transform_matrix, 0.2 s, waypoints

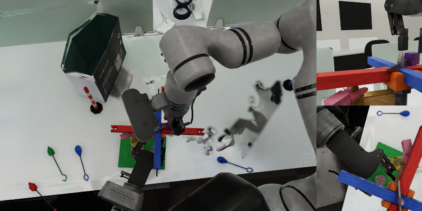R 288 -100 333, 6 1 -100, 98 -21 5, 26. L 291 -53 235, 55 -82 -14, -84 -54 -5, 34. Camera 124 49 1017, 30 -20 -93, -57 -82 0
right matrix: 0.209 0.976 0.057 0.288 0.978 -0.210 0.013 -0.100 0.025 0.053 -0.998 0.333; gripper: 0.026
left matrix: 0.033 -0.837 0.547 0.291 -0.150 -0.545 -0.825 -0.053 0.988 -0.055 -0.143 0.235; gripper: 0.034

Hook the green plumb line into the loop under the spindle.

right matrix: 0.211 0.976 0.059 0.286 0.977 -0.212 0.012 -0.100 0.024 0.055 -0.998 0.357; gripper: 0.027
left matrix: 0.041 -0.833 0.552 0.278 -0.157 -0.551 -0.820 -0.031 0.987 -0.053 -0.153 0.235; gripper: 0.035
